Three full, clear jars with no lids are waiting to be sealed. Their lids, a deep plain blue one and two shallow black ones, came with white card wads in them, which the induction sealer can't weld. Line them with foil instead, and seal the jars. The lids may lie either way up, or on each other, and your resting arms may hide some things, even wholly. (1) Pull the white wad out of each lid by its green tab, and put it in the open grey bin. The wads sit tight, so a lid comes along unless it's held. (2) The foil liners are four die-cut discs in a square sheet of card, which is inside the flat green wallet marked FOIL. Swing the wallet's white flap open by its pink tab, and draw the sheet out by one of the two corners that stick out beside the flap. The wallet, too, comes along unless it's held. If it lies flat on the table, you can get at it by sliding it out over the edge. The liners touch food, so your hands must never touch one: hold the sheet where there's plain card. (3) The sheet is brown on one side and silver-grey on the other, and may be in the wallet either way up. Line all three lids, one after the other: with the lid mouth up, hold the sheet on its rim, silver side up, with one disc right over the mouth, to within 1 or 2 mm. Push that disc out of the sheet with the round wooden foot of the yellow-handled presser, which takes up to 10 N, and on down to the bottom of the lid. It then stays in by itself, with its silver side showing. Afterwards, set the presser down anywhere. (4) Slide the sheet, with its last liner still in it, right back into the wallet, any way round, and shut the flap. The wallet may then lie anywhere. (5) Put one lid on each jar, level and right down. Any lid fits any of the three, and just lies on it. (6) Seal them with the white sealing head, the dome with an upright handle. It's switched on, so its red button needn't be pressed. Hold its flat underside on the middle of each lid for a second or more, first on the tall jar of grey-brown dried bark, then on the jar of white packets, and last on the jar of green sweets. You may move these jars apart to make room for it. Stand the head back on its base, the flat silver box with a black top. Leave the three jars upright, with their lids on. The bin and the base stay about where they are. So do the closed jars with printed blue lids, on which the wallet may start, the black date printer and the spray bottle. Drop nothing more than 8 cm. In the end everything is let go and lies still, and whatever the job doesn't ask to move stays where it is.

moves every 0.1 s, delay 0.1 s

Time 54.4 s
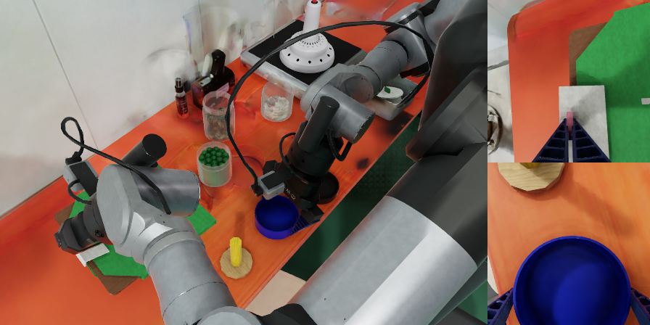C550 R519690365465591477444500583103e587615424 L426663336435574518566543562006e504598271

L510494509482501520496
L510495509482501520496
L506498507489501511528
L503502504497501502528
L499499499500500500520
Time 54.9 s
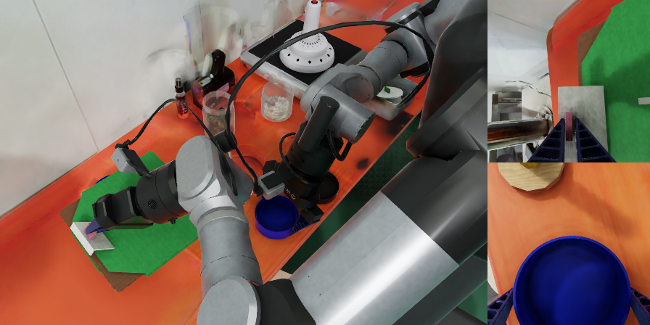C550 R519690365465591477444500583103e587615424 L429660340417555501550574545028e506607281

hold
hold
L499499498
hold
hold
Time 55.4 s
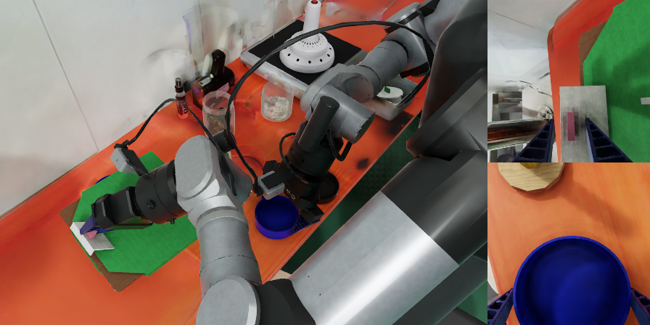C550 R519690365465591477444500583103e586615425 L429660339417555501550574545032e506607281

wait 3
R500477500 L507486507
R500454500 L514471513
R489455518504496512460 L526480504513491507507
R484471537509493522460 L537498489524481513507
R490480546511491527460 L547517481528480512500
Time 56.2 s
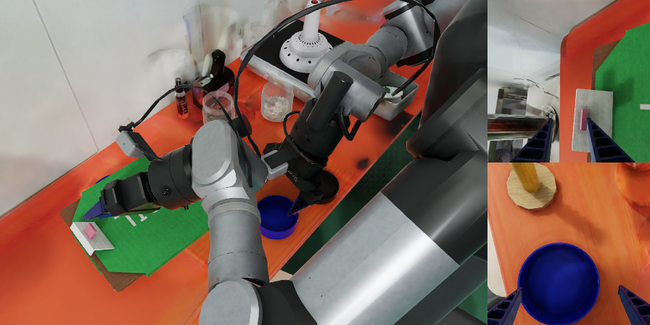C550 R516676371456587479442490581081e588612430 L435652340412548499538571559036e509609280

R494478541510489529465 L544514484530482513500
R501478539510488529477 L540514485531486513500e555528488
R504477537511487529490 L537514488532489513500e555522489
R509478537514487527500 L534516487534492512500
R511477539517489526500 L532515490534495512500
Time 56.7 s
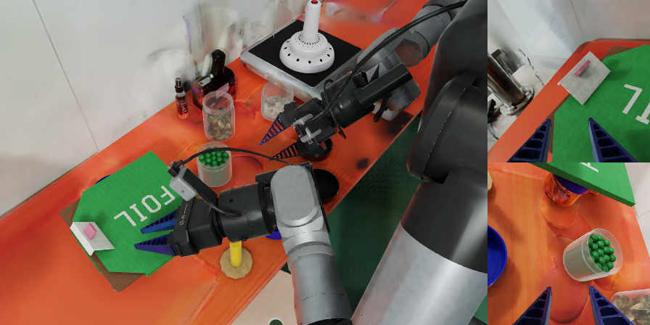C550 R512663393419556482446443562037e615608445 L455656333403525496503527596038e533623275

R515475539522493524500e561500494 L530515492534498510500
R518476540525498522500 L528514494535501508500
R523476536526503520500 L526514494535505506500
R524478532524507518500 L524514496535508504500
R517488518514505510500 L514509497519505502500
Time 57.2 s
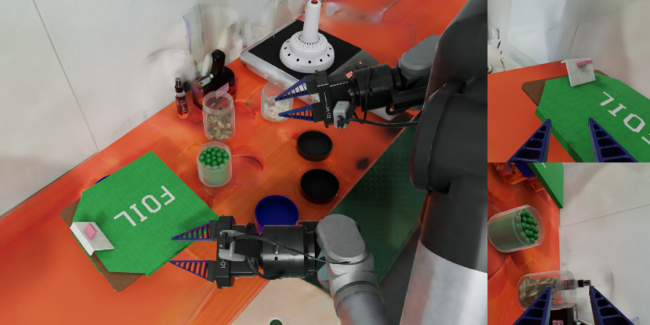C550 R520647413402519495480404520037e644608440 L470662330401506510506454589038e547623268

R517491514511504509500 L512509498519506500500
R517488510511502511500e519499487 L508504501516505500500
R527488513514503513500 L512509498518507498500
R520489509511502510500 L508504501515505499500
R510500503504500503500 L510509500518508497500
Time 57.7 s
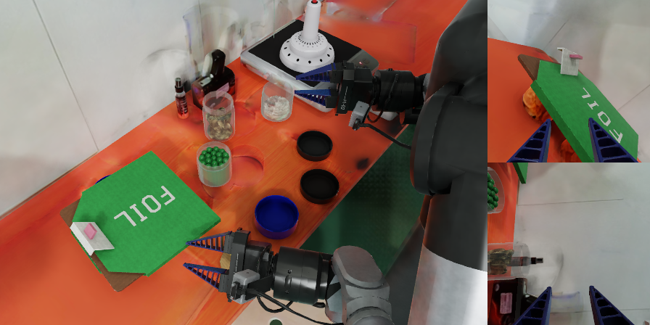C550 R530640419400500502500400500037e654609434 L474665329402502520513430570038e547620263

R502501499 L512507504530513494500
L511511504532515490500
L508510506531515488500
L505509509531516486500
L504510510530517485500
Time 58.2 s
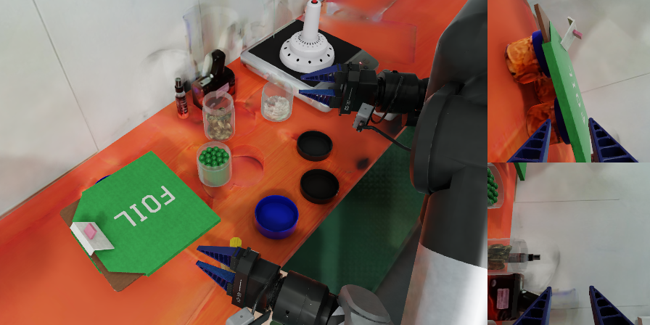C550 R530640419400500502500400500037e654608434 L478668332409500542509403521038e542616260

L502506506516510492500
L501503502502503499500
hold
hold
hold
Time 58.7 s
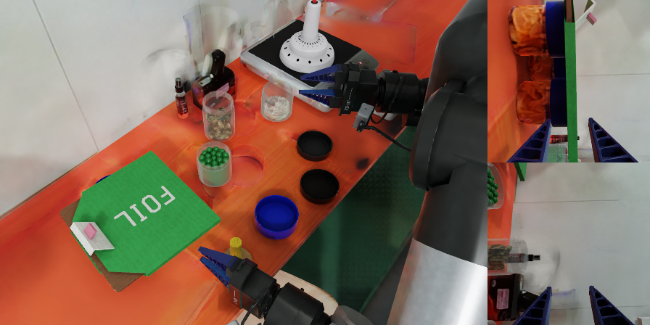C550 R530640419400500502500400500037e654608434 L479670334415500552500400500038e537615261

L489499509
L476499517
L469497520
L470498520
L479499515
L487499509
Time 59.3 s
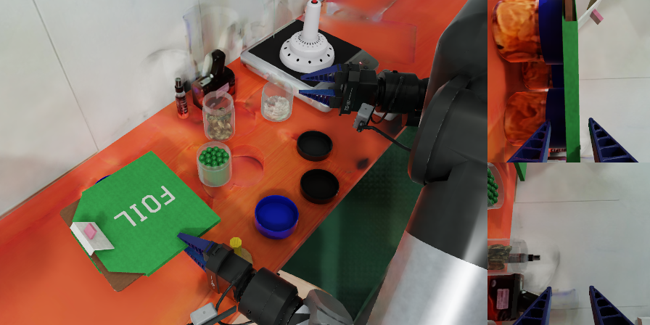C550 R530640419400500502500400500037e654608434 L467670343415499552501400500038e532616265

L495500503500500500462
L498500501501500500462
L500500500501500500476
L500500500500500499490
L500500500500500499490
